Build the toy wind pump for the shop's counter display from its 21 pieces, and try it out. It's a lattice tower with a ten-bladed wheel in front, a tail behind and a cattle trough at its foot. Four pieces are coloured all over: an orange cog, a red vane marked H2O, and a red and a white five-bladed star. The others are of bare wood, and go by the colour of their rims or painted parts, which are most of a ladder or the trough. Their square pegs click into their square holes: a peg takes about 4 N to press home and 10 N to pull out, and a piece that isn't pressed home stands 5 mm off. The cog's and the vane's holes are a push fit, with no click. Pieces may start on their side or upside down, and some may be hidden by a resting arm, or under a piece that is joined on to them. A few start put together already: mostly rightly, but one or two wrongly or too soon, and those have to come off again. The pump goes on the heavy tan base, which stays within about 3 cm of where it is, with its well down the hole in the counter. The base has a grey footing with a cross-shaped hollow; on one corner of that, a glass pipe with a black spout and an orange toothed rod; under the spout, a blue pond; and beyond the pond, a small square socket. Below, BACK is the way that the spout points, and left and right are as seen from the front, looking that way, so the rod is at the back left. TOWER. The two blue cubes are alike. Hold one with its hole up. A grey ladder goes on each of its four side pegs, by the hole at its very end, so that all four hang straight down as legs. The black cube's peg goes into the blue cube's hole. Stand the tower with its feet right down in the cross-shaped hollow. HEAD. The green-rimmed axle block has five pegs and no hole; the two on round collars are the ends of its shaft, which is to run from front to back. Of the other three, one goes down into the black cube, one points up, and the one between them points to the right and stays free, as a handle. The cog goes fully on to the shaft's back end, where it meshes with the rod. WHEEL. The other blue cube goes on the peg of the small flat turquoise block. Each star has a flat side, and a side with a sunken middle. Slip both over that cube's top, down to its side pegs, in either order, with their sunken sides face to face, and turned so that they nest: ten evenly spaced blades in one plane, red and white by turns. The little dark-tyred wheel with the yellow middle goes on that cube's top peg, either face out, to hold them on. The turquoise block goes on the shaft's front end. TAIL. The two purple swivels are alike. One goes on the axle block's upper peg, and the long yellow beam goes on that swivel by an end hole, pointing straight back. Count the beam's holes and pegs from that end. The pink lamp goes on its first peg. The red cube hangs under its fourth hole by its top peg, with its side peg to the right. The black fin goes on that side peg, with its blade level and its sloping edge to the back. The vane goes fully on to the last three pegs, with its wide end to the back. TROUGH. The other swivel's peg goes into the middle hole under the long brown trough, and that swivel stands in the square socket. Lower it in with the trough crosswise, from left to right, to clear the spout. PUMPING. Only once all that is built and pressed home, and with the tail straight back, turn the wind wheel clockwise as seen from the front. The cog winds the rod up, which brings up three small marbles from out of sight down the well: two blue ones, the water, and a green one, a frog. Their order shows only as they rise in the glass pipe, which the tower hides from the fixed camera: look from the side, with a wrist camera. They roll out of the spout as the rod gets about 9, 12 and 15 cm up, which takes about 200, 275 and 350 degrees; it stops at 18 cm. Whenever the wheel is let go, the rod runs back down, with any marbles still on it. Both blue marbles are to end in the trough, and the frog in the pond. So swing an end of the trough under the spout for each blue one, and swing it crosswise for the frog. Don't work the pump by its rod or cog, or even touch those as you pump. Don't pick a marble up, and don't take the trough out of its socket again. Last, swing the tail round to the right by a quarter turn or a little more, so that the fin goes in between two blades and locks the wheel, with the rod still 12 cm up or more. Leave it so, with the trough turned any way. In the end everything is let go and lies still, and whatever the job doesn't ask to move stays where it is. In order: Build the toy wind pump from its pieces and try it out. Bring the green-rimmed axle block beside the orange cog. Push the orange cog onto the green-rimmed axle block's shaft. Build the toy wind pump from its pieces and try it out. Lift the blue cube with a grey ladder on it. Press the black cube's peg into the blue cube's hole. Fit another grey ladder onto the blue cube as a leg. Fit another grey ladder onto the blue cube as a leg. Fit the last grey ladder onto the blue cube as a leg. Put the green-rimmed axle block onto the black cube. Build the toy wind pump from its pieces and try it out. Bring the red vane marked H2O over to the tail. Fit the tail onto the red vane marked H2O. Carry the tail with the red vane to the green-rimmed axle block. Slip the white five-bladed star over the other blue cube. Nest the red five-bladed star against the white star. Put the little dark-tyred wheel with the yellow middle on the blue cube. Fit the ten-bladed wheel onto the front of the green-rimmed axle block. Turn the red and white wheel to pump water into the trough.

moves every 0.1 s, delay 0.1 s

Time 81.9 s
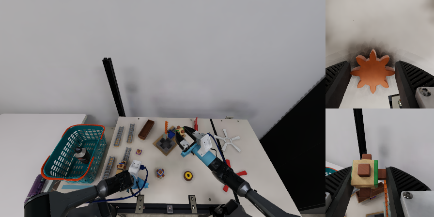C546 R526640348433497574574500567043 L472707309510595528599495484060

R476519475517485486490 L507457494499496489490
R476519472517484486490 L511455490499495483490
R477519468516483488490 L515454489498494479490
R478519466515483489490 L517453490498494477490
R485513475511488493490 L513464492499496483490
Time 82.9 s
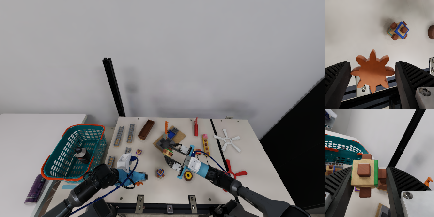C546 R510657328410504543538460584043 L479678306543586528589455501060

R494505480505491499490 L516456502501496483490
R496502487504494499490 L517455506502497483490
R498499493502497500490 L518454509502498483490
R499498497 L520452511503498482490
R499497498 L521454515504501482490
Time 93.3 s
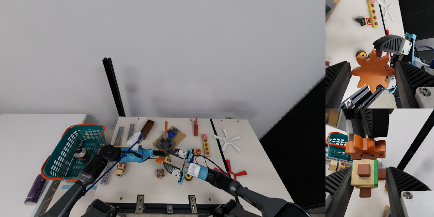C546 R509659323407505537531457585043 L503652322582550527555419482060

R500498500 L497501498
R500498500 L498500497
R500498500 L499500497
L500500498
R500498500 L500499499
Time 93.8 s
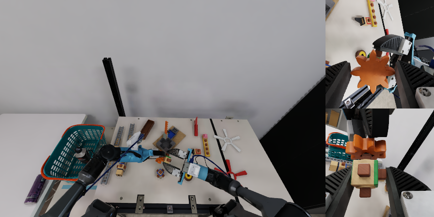C546 R509659323407505536531457585043 L503652322583550527555418482060

R500498500 L501498500
R500498500 L501498501
L500499503
L500499504
L498499503
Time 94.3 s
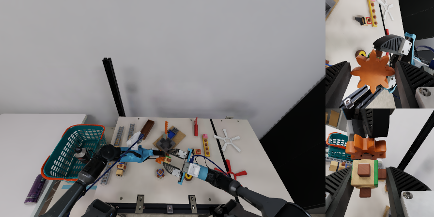C546 R509659323407505537531457585043 L503652322582550527555418483060

L497501502
L497501500
L497502498
L499502499
L502502500
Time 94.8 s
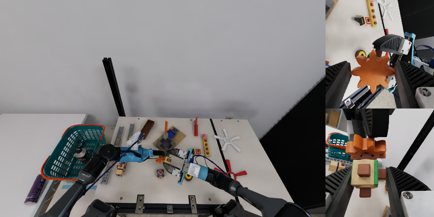C546 R509659323407505537531457585043 L503652322583549526555418482060

L501502500
L500502500
hold
hold
L500502500
L500502499
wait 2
L497499500
L494496500499500500490
L492495500494496500490
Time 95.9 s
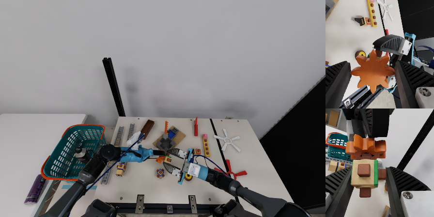C546 R509659323407505537531457585043 L503652322583549526555418483060

L492495500490493500490
L493496501485489501490
R501503502 L493498502482486501490
R502505502 L493499502481485502490
R502506503 L495499501480485501490
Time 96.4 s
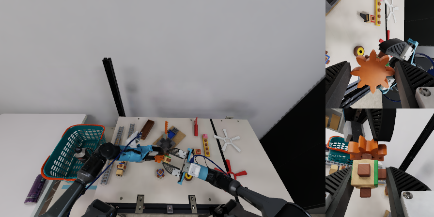C546 R508657323406502535531456585043 L501651323579555527555417508060

R502507503 L496498500480486501490
R502507503 L496498500480486501490
R502507503 L496498501480485501490
R502507503 L496497501480485501490
R502508503 L496497501482486501490
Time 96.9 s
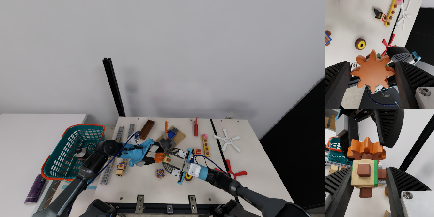C546 R508656323406502535531456584043 L500652323573564525551425543060

R502508503 L496497501484488501490
R502508503 L497497501490492501490
R502508503 L497497501495495501490
R502508503 L497496501
R502508503 L497496501
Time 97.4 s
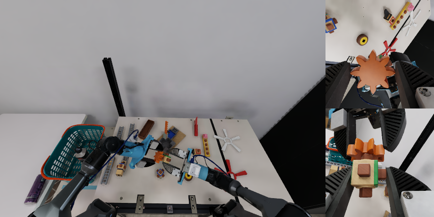C546 R508656323406502535531456584043 L500653323570568522546434559060

R502508503 L497496501
R502507503 L497496501
R501507502 L497496501
R501507502 L498496501
R501507502 L499497501
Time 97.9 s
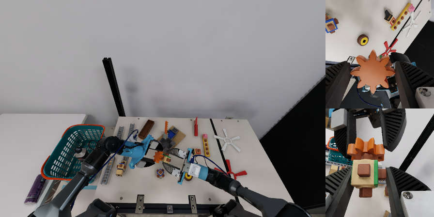C546 R508656323406502535531456584043 L499652324569569523546434559060

R502507503 L499497501
R502507503 L500498500
R502507503 L500498500
R501507502 L499498500
R501507502 L499498501
R501507502 L500498501
R502506503 L500498501
R502507503 L499498501
R502507502 L499498501
R501506502
R501506502
R502507503
R502506503
R502506502
R501506502
R501506502
R502506502
R502506503
R502506503 L501498498502499500490
R501506502 L503495497503498501490
R501506502 L503494497503497501490
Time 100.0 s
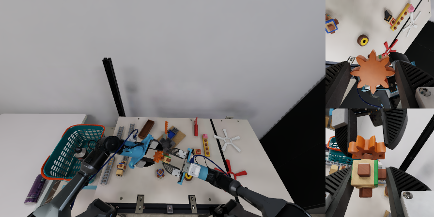C546 R508656322406502535530456584043 L499652323568570523547434559060

R501506502 L502493499503496500490
R502506503 L501493501503497499490
R502506503 L501494502503498499490
R502506503 L501495502503499498490
R501506502 L501495502503499498490
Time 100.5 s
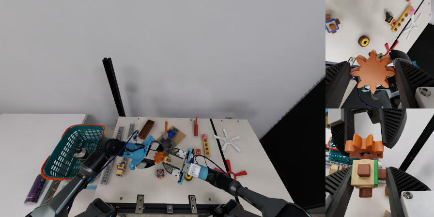C546 R508656322406502535530456584043 L499652322566570525547434559060

R501506502 L501495502502499498490
R502506502 L501496501
R502506503 L501496501
R502506503 L501496501
R501506502 L501496501
R501506502 L501496501
R502506502 L501496501
R502506503 L501498501
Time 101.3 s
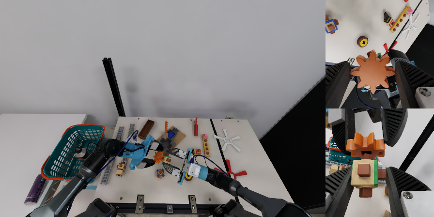C546 R508656322406502535530456584043 L499650323567569527546433558060

R502506503
R502506502
R501506502
R501506502
R502506503
R502506503
R502506502
R501506502
R501506502
R502506502
R502506503
R502506503
R502506503
R501506502 L500499500505503501490
R501506502 L501499499509507501490
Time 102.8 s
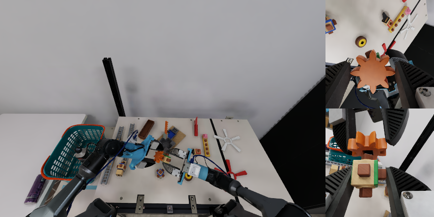C546 R508656322406502535530456584043 L500650323567569528546432557060

R501506502 L501499499514510501490
R502506503 L502499499516512501490
R502506503 L501499499512509500490
R502506503 L501499500508506500490
R502506503 L500499501504503500490
